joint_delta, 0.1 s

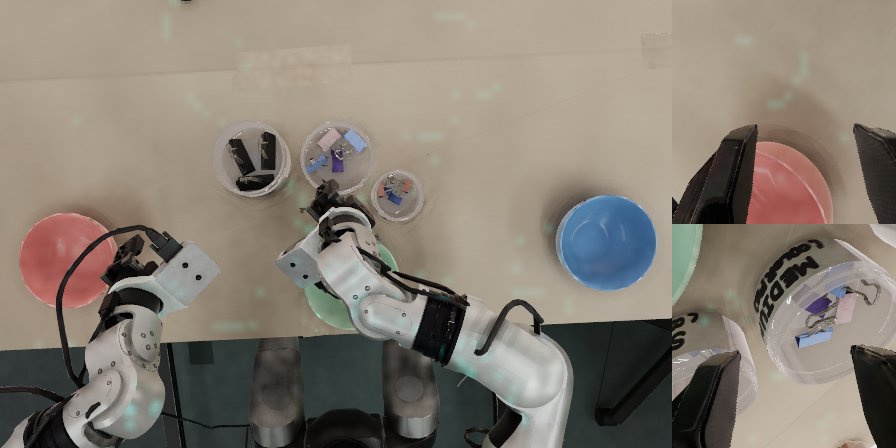R joints -102 -32 82 6 -8 34 68, 351 -10 94, 37 1 -93, 72 63 29, 49. L joints -87 86 -63 -32 -54 82 -14, 295 227 111, 47 15 -87, -74 -48 -48, 44. Camera 338 -4 722, -2 1 -100, -3 -100 -1

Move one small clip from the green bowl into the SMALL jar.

R511390481256539482544501 L500500500500500500500501
